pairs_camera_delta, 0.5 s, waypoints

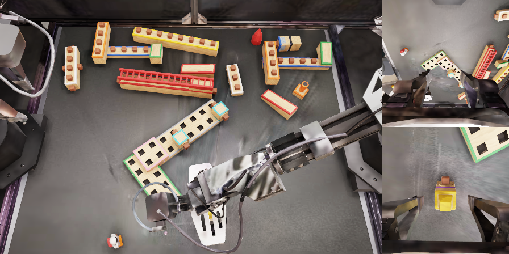R 34 183 655, -2 42 91, -16 -90 41, 63. L -280 -43 505, 31 39 87, -1 -91 42, 51. Camera 729, 0 -41 -91

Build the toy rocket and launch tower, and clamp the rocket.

R: position x=+6 y=+3 z=+12 rotation rx=+0.4 ry=+1.6 rz=-0.7 grip=+1 | L: position x=+0 y=-1 z=-1 rotation rx=+0.1 ry=+0.3 rz=-0.2 grip=+1
